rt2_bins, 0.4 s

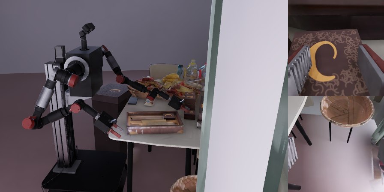R 315 -402 125, 79 0 -62, 2 -100 3, 70. L 749 133 67, 87 -14 -47, -15 -99 1, 42. Camera 607 -1776 870, -10 93 -34, 99 11 0

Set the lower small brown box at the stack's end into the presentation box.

0 128 128 128 128 128 128 0 129 129 122 128 128 128 102
